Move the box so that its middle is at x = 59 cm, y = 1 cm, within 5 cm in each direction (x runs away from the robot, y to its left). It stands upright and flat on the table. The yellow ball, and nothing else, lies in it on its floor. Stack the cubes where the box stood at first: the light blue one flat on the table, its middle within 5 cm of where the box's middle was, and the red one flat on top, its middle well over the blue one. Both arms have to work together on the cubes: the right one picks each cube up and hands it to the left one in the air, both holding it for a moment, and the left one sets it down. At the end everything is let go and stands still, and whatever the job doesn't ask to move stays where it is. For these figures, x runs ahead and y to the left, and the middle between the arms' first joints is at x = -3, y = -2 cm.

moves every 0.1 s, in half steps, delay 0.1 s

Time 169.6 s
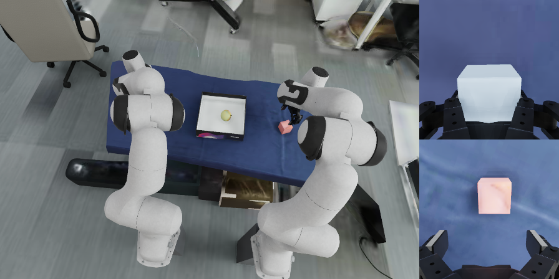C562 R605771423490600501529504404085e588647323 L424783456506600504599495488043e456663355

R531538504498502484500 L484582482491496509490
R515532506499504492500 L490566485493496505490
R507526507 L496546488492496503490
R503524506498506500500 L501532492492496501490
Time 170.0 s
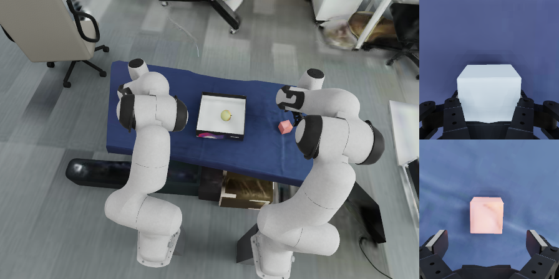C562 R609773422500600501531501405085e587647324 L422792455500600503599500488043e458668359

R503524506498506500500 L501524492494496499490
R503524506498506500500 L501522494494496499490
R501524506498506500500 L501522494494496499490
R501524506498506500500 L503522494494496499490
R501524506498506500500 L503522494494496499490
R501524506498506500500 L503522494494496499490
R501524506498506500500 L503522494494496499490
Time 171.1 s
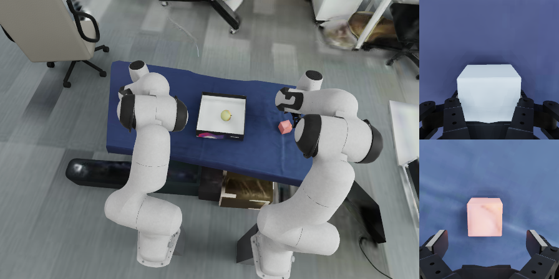C562 R609776422500600499529499404085e587649326 L422795454500600502599500488043e458670360

R503498510 L500508498
R503498510 L499508496
R503498508 L499508496
R501498508 L499508496
R501500508 L499506496
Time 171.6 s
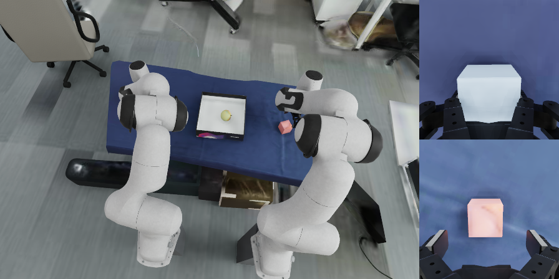C562 R609776422500600500529500404085e587649326 L423796454500600502599500489043e458670360

R501500508 L499506496
R503500508 L499506496
R503498508 L499506494
R503498508 L499504494
R503498508 L499504494
R503498508 L499504494
R503498508 L499504494
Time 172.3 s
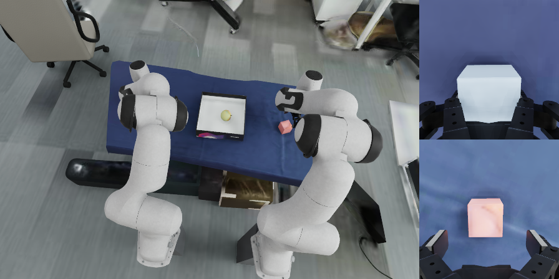C562 R609776422500600500529500404085e587649326 L423796454500600501599500489043e458670360

R501500508 L499504494
R501500504 L499504494
L499504494
L499504494
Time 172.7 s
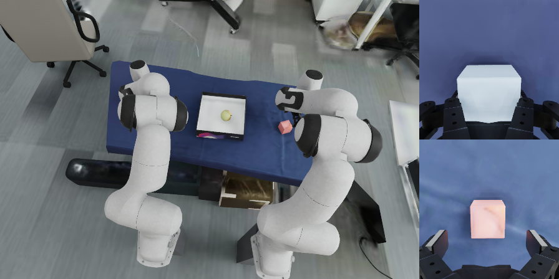C562 R610776423500600500529500404085e587649326 L423796454500600500599500489043e458671360

L499504494
L499504494
R501528504 L499502496500500500540
R503554508 L499502496500500500540
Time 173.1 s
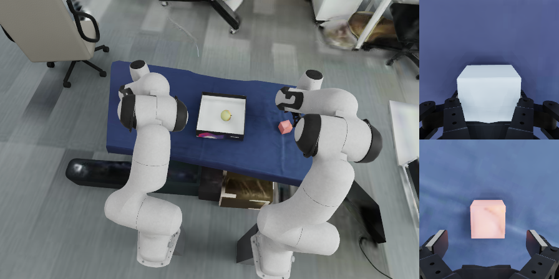C562 R610776423500600500529500404085e588650327 L422796454500600500599500489043e457671360

R503580508 L499502496500500500540
R503594510 L500498500500500500533
R503590508 L503462504502500500524
R501580508 L503430506504500499515
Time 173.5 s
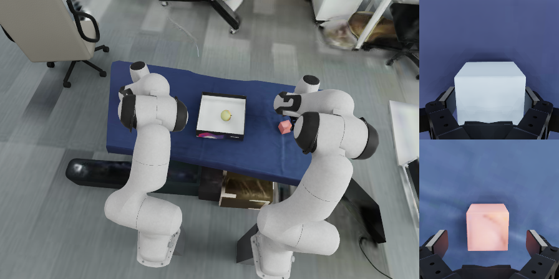C562 R610787423500600499529499404085e589654331 L422798453500600498599500489075e457671361

R501558510 L503388506502500488506
R503542510 L504354503501500478500
R503522510502498500460 L512336500499500458500
R503510508502498500460 L518332498498500442500
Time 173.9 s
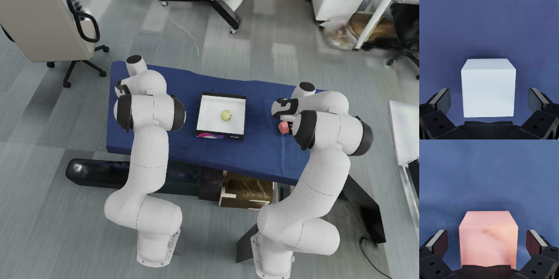C562 R610797423500600499529499404083e590659336 L423787453505600497599494490085e455667358

R503500506502500500460 L543344492499502432500
R503498506502500500460 L567360489502504425500
R503498504502500500460 L599388485502504423500
R502498502502500500460 L623408484504504423500
